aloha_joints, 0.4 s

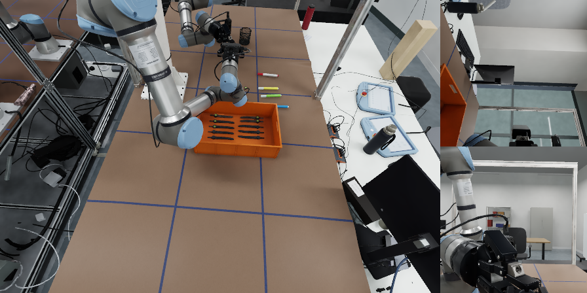R joints 37 -59 83 27 113 25, 407 -48 343, 1 100 0, 100 -1 0, 31. L joints -15 -121 -97 -182 -63 -104, 408 -26 341, 61 -79 0, 0 0 100, 20. Camera 394 -1140 1009, -1 56 -83, 100 6 3
[-0.270, -2.116, -1.685, -3.171, -1.102, -1.807, 0.22, 0.640, -1.035, 1.452, 0.463, 1.981, 0.444, 0.35]

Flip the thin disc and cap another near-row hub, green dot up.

[-0.270, -2.116, -1.685, -3.171, -1.102, -1.807, 0.00, 0.640, -1.035, 1.452, 0.458, 1.981, 0.442, 0.01]
